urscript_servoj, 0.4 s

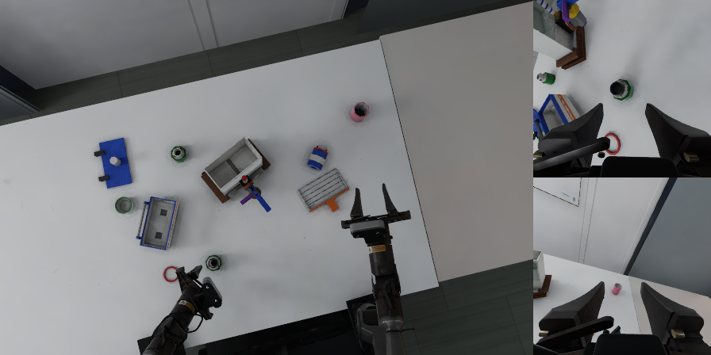R joints -7 54 -23 -11 -20 -9, 324 -342 279, 98 -13 -12, -8 -93 35, 60. L joints -43 71 -18 32 3 4, 205 128 69, 47 -37 -80, -88 -25 -40, 69. Camera 237 -64 1499, 15 -3 -99, -22 -98 0
servoj([-0.1266, 0.9441, -0.3990, -0.1916, -0.3499, -0.1629]) # right
rq_move(103) # right
servoj([-0.7517, 1.2466, -0.3131, 0.5502, 0.0565, 0.0703]) # left
rq_move(80) # left

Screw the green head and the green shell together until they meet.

servoj([-0.1069, 0.9421, -0.4104, -0.1006, -0.3063, -0.2328]) # right
rq_move(102) # right
servoj([-0.6412, 1.2506, -0.2372, 0.7101, -0.1491, -0.3817]) # left
